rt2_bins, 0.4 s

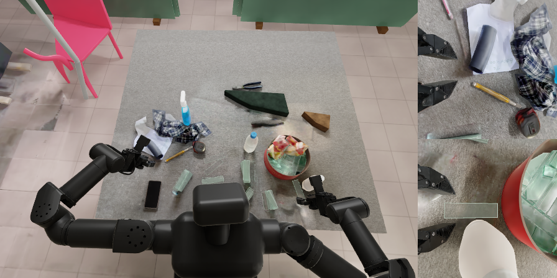R 194 -469 34, 27 7 -96, 24 -97 -1, 54. L 368 352 101, 30 -17 -94, -50 -86 -1, 42. Camera -6 12 1238, 41 2 -91, 2 -100 -2

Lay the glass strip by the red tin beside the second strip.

0 129 128 121 128 128 128 128 128 128 128 128 128 128 156
